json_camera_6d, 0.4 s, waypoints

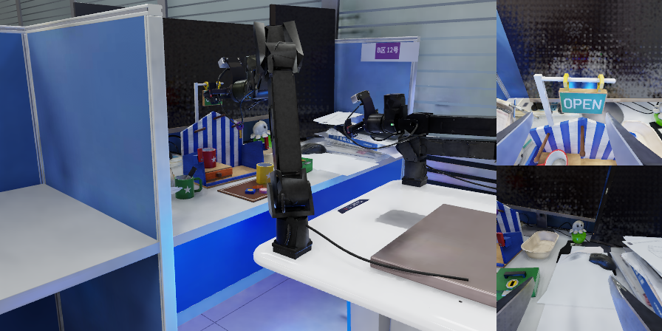R 320 -139 1374, -68 -8 73, 71 -33 62, 88. L -94 -217 1269, -70 -4 72, 71 -16 68, 88. Camera 365, 0 -97 -25
{"right": {"position": [0.320, -0.139, 1.374], "rotation": [-0.190, -0.941, -0.279, 0.709, -0.328, 0.624], "gripper": 0.088}, "left": {"position": [-0.094, -0.217, 1.269], "rotation": [-0.089, -0.987, -0.136, 0.713, -0.159, 0.683], "gripper": 0.088}}

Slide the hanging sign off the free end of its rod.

{"right": {"position": [0.320, -0.139, 1.374], "rotation": [-0.190, -0.941, -0.279, 0.709, -0.328, 0.624], "gripper": 0.088}, "left": {"position": [-0.090, -0.228, 1.280], "rotation": [-0.093, -0.986, -0.141, 0.726, -0.164, 0.668], "gripper": 0.088}}
